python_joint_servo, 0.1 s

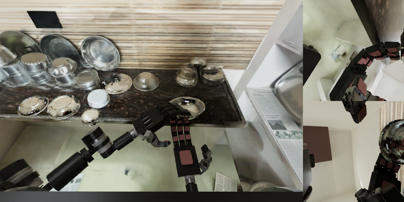R joints 90 -98 -114 -48 25 -50 147, 406 -195 78, 56 -67 49, 59 74 33, 117, tips -36 84 169, 68 200 217, 69 226 191, 65 254 167. L joints 49 88 141 62 14 23 114, 462 -87 26, -47 -88 3, -84 46 28, 117, tips -33 -91 164, 66 -218 210, 54 -242 184, 53 -260 152. Torso joints 76. Base. Camera 110 1 685, 66 1 -75, 0 -100 -1
right.servo_j([1.579, -1.713, -1.997, -0.842, 0.436, -0.874, 2.573])
right.gripper.move(0.117)
right.move_thumb(-0.036, 0.084, 0.169)
right.move_index(0.068, 0.200, 0.217)
right.move_middle(0.069, 0.226, 0.191)
right.move_ring(0.065, 0.254, 0.167)
left.servo_j([0.853, 1.532, 2.461, 1.086, 0.239, 0.398, 1.982])
left.gripper.move(0.117)
left.move_thumb(-0.033, -0.091, 0.164)
left.move_index(0.066, -0.218, 0.210)
left.move_middle(0.054, -0.242, 0.184)
left.move_ring(0.053, -0.260, 0.152)
torso.move(0.076)
base.move(0.000, 0.000, 0.000)

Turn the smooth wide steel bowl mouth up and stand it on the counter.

right.servo_j([1.583, -1.725, -1.994, -0.801, 0.443, -0.908, 2.592])
right.move_thumb(-0.036, 0.084, 0.168)
right.move_index(0.069, 0.200, 0.218)
right.move_ring(0.066, 0.254, 0.167)
left.servo_j([0.864, 1.553, 2.447, 1.048, 0.272, 0.443, 2.048])
left.move_thumb(-0.032, -0.092, 0.164)
left.move_ring(0.054, -0.260, 0.151)
base.move(0.000, 0.000, -0.001)
